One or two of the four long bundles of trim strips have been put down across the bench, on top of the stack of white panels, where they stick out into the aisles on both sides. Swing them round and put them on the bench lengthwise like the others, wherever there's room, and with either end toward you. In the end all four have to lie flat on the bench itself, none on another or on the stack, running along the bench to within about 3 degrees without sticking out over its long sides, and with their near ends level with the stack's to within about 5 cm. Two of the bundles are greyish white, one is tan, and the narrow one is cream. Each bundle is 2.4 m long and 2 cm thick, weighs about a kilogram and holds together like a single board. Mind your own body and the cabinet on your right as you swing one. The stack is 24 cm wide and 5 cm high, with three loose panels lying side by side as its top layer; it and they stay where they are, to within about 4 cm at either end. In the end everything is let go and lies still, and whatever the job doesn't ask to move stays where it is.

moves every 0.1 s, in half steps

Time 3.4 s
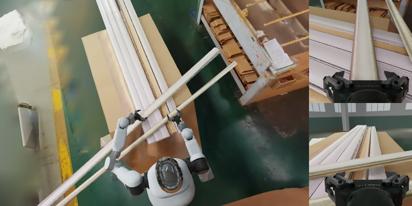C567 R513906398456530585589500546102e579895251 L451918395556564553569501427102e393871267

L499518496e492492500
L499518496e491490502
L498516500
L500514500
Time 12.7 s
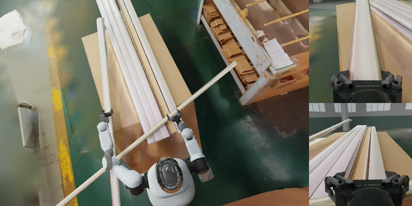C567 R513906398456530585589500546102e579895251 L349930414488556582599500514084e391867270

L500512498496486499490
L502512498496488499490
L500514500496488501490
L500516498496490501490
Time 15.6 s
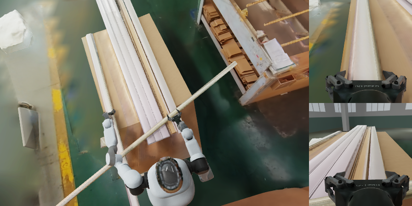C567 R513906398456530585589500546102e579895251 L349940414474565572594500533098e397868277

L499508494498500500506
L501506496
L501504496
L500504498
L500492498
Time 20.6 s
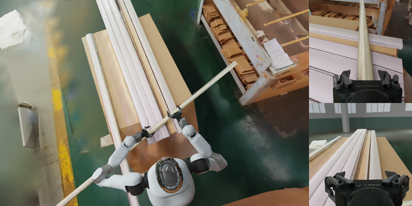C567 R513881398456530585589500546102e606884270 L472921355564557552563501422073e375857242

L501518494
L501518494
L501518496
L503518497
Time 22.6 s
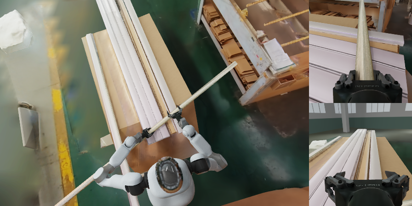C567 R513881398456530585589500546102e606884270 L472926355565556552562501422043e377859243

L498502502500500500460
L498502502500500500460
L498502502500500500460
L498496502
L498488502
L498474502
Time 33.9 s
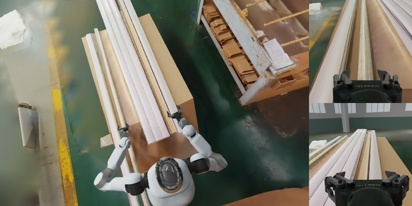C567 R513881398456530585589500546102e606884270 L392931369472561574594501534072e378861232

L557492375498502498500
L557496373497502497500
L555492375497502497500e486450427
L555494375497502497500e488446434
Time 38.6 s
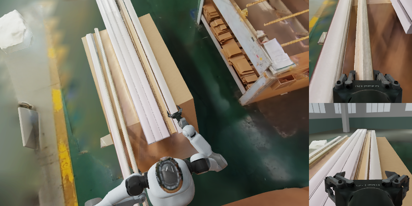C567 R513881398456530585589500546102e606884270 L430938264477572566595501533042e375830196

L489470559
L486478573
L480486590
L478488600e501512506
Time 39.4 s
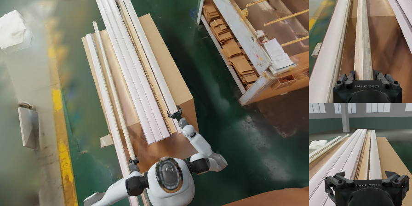C567 R513881398456530585589500546102e606884270 L421936297477572565594500533042e374835202

L467488620506498501490
L465488619
L463486619
L463486617
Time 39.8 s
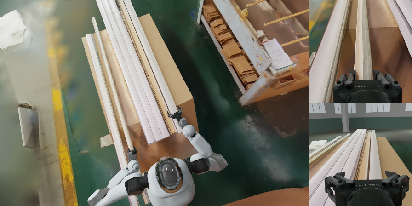C567 R513881398456530585589500546102e606884270 L415936318477572565594500533042e377848205

L463488617
L461490616e528574539
L461490616e529572545
L462490614
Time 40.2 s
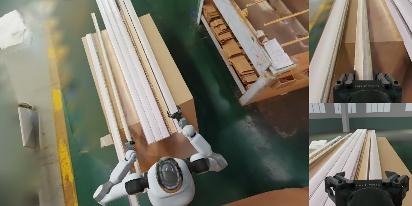C567 R513881398456530585589500546102e606884270 L409936340477572566594500533042e382861213

L458488614
L458490612
L461494610
L463494611502496500490
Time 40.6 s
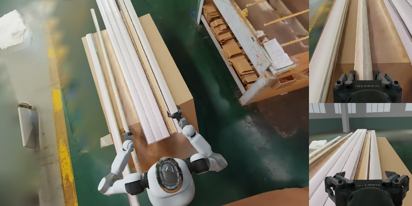C567 R513881398456530585589500546102e606884270 L403935358477571566594500533042e385870225

L461492610
L459494610e497498596
L455494609e492486599
L455492609
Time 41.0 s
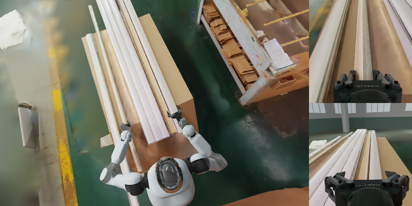C567 R513881398456530585589500546102e606884270 L397935379476571566594499534042e387872244

L459494608
L459494608
L455494607e511474599
L455494607e512464601
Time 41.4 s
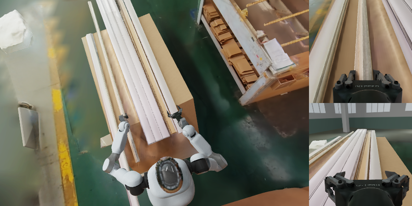C567 R513881398456530585589500546102e606884270 L391935400477571566594499534042e390870262

L455492601
L458494597
L461496581
L466494570
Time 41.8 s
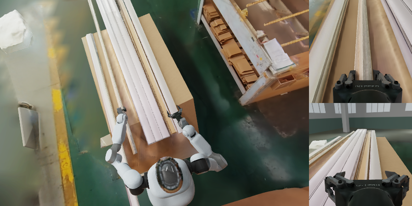C567 R513881398456530585589500546102e606884270 L384935421477571566594499534042e396864281

L469494555e519462562
L473494547e517464553
L476500532
L483506521
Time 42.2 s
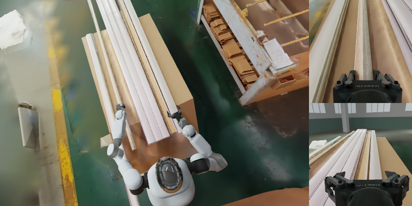C567 R513881398456530585589500546102e606884270 L381936428476571566594499534042e400859290

L488514510
L490516506
L491512504
L491506502
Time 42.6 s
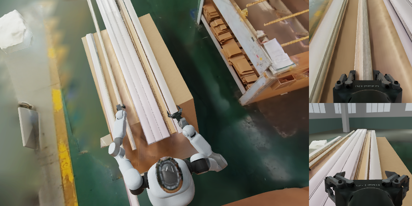C567 R513881398456530585589500546102e606884270 L381940429476571566594499534042e402859292

L493498503
L493496503e497488505
L493496503e495488505
L491496502
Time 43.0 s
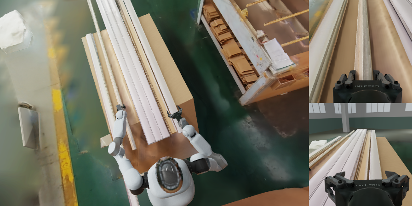C567 R513881398456530585589500546102e606884270 L380940429476571566594499534042e402858293

L494496501
L494496501
L496496501
L496496501
L496496501
L496496501
L496496501
L498498502
L498498502
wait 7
L500500500500498500531
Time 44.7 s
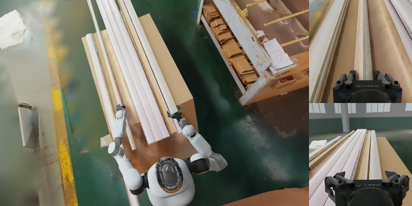C567 R513881398456530585589500546102e606884270 L379940429475571566594500535043e402858293

L500500500500498500531
L504500501500500500528
L511508496498502500511
L509510496
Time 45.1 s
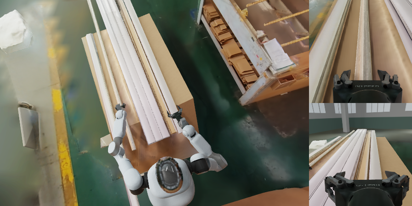C567 R513881398456530585589500546102e606884270 L379938430474570567593500536072e402858293

L507508495
L505506497
L504504499
L502492500
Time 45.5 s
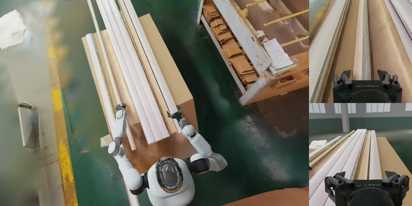C567 R513881398456530585589500546102e606884270 L380939430475570566593500536072e402858293

L500482500
L500474490
L502470482
L512464456
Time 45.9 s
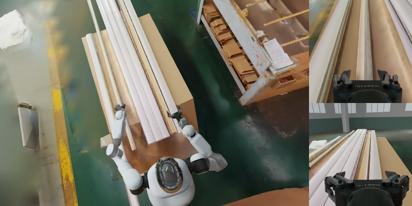C567 R513881398456530585589500546102e606884270 L379935426474571565593501536072e397858288

L520456437
L527456408500504498530e425494405
L537460391501504496530e425486395
L537474379500504500522
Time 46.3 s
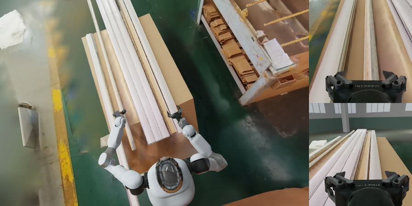C567 R513881398456530585589500546102e606884270 L381928405474572565593501537098e383857269

L546486379500506498506
L542488378
L534488376500502498500
L538490377
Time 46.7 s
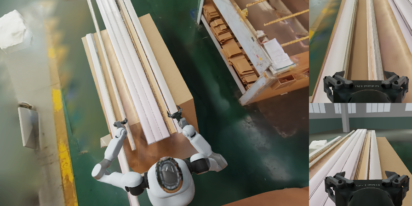C567 R513881398456530585589500546102e606884270 L386928380475572564593501536101e374853248

L538490377498504498500
L534492375
L532490376
L535496373
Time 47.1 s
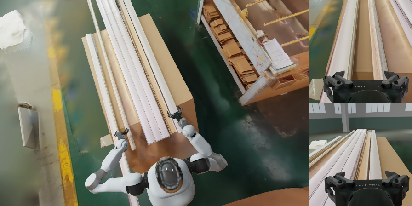C567 R513881398456530585589500546102e606884270 L391926354475572564594500535101e368841230

L535498371497502497500
L535500371
L531500372
L533504370
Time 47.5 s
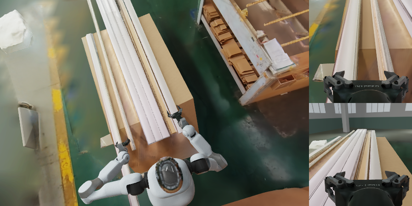C567 R513881398456530585589500546102e606884270 L395926329476573564594500535101e366824219

L533504370
L533504370497502497500
L532506368495502497500
L529506369
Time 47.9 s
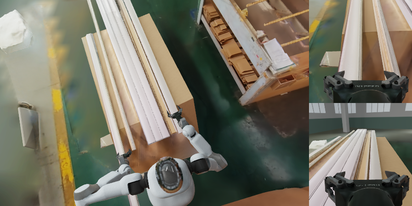C567 R513881398456530585589500546102e606884270 L400927303477574563594500534101e365808216

L530508367
L526510365
L525510364494500499500e497476522
L522510366494500499500e497492522
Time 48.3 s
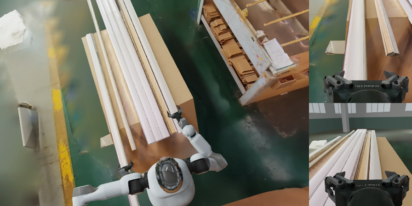C567 R513881398456530585589500546102e606884270 L405928280477574563594500534101e366801218

L524510368
L520514365494500499500
L519516363494500499500
L511512398491500502500
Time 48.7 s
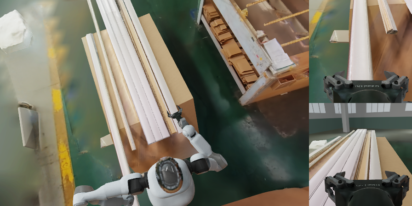C567 R513881398456530585589500546102e606884270 L410929254478576561594501533101e365804218

L508506438500498498500
L506504444e528484412
L505502452505498497500e535474401
L510506447e536482406
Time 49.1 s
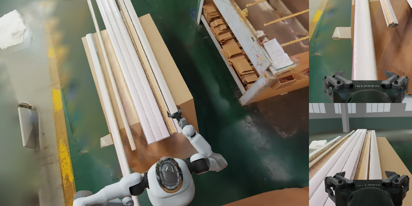C567 R513881398456530585589500546102e606884270 L410930244478577560595502532101e368802210

L517508463e526494428
L515506481e516504458
L503502497
hold
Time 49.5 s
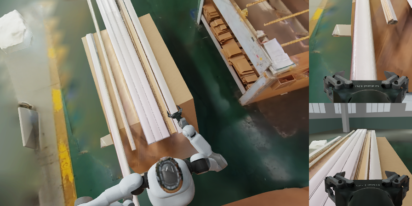C567 R513881398456530585589500546102e606884270 L412931240479577560594500534101e370802202

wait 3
L499510506502500502500
L498520508
L501538506e507530477
L498548502e532518429
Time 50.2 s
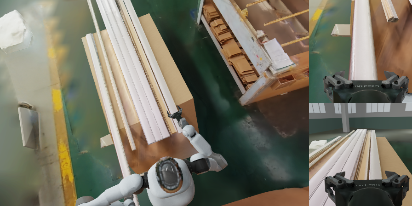C567 R513881398456530585589500546102e606884270 L412934241478576561594500533101e370806202

L496548499
L496544501
L496532499e544506430
L496518499e546494434
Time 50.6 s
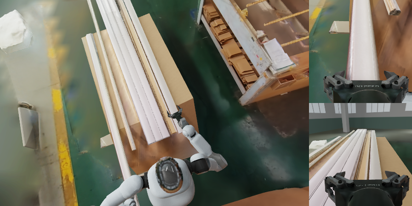C567 R513881398456530585589500546102e606884270 L413943242479576561594500533101e378809188

L493506496502500502460
L494502499502500500460
L498500502500500500460
L502500502500500500460
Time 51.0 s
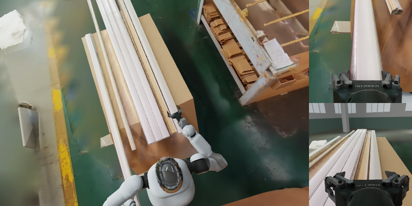C567 R513881398456530585589500546102e606884270 L411944241478576561594501534078e381808183

L502500502500500500460
L502500502500502500460
L500490502
L500480502
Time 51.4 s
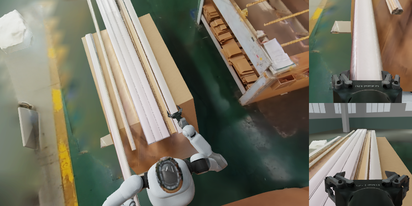C567 R513881398456530585589500546102e606884270 L411944241478576561594501533078e381808184

L502474509e519468478
L503474515e533464462
L497468530
L492462543
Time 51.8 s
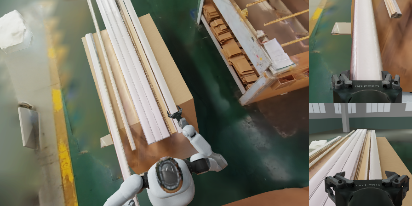C567 R513881398456530585589500546102e606884270 L410938243478577560594501533078e383801181

L488470561e504480499
L486482571e508494494
L479488585
L476490599
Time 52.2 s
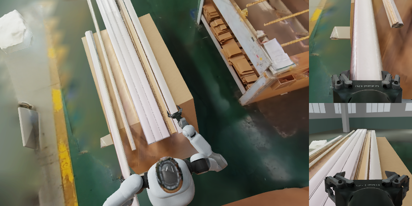C567 R513881398456530585589500546102e606884270 L406936256478577560594501533078e382801183

L473490611
L472490615
L469490618504498501490
L467488618
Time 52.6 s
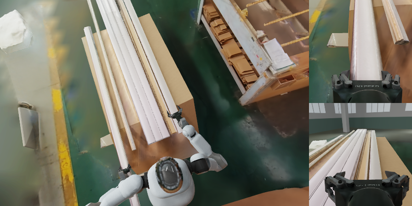C567 R513881398456530585589500546102e606884270 L401937274478578559594501533078e377806189

L466488615e460526567
L464490613e458522577
L464492613
L464492613
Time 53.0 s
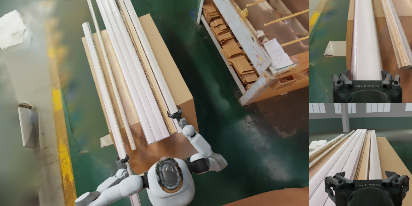C567 R513881398456530585589500546102e606884270 L395936297478578559594500534078e369811205

L462490614
L460490614
L460490616
L460492616
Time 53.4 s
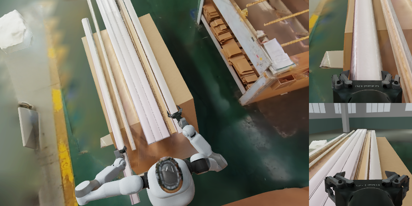C567 R513881398456530585589500546102e606884270 L388936318478578559594500534078e364813222

L460490614
L460490614
L458490615e498514565
L456490615e500518562
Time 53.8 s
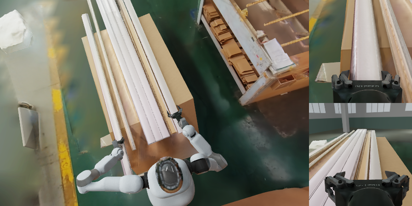C567 R513881398456530585589500546102e606884270 L381936339478577560594500534078e363814238

L458490614
L457492609
L455490611
L454488615503496503490
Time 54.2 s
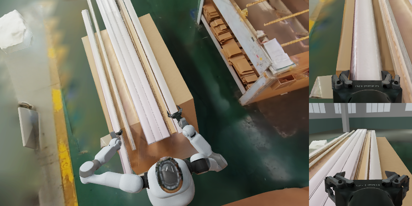C567 R513881398456530585589500546102e606884270 L375937359479578559594500533078e365816253

L451488616505496503490e515522563
L450490612e517528559
L449492607
L451490610
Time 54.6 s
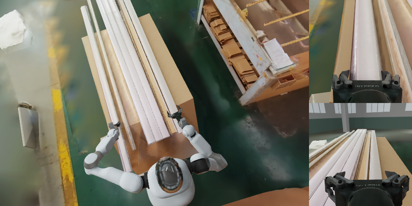C567 R513881398456530585589500546102e606884270 L370937378478577560594500534078e368820265

L448488611
L447490609
L448490603e539536564
L449490597e544540561
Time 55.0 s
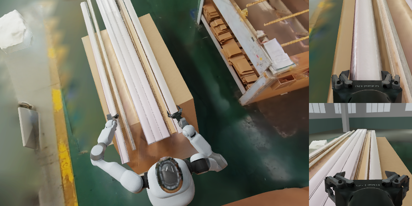C567 R513881398456530585589500546102e606884270 L362936401479577560594500533078e376826281

L452490584
L455488574
L461490557
L465492545
